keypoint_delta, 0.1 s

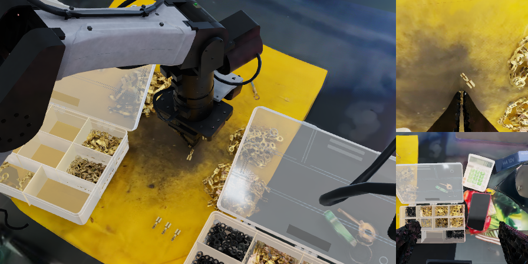R 234 433 166, 24 88 41, 86 0 -51, 94. L -12 725 443, -1 100 -1, 82 0 -57, 6. Camera 739, -1 85 53, 100 1 0

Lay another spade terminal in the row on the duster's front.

R500500500 L500472500497501504504501499
